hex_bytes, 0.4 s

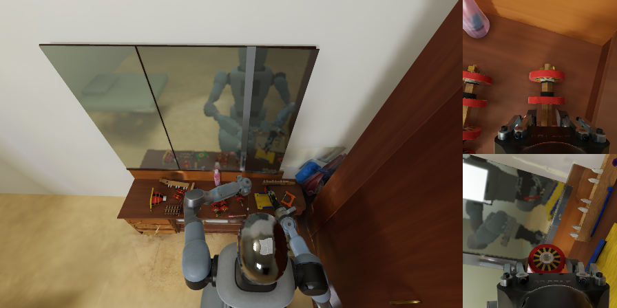R 251 1136 667, -27 21 94, 28 95 -13, 59. L 63 1304 708, -6 96 26, 97 -1 25, 30. Camera 1340, 0 75 66, 100 0 0

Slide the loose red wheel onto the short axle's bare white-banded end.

800800800800800800D3380B77980880C7EE7EFCAF
